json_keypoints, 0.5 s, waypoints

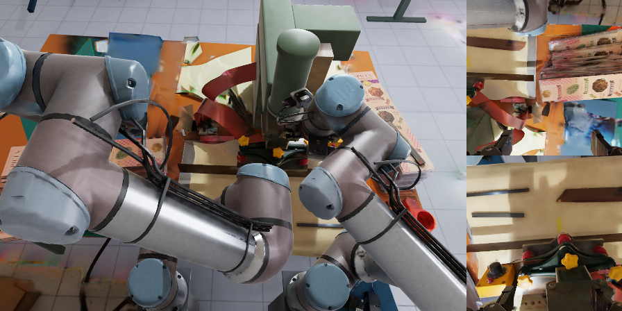R 351 -176 394, 36 -2 -93, 10 100 1, 88. L 258 293 561, 47 2 -88, -2 100 1, 88. Camera -124 19 1043, 54 0 -84, 2 -100 1
{"right": {"points": [308.7, -173.2, 506.5, 346.1, -229.6, 393.7, 356.6, -122.6, 394.9]}, "left": {"points": [201.5, 290.9, 666.7, 257.3, 347.2, 561.8, 259.2, 239.7, 560.3]}}

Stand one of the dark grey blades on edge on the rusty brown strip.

{"right": {"points": [285.1, -191.9, 481.8, 273.9, -250.8, 364.7, 313.0, -150.6, 360.1]}}
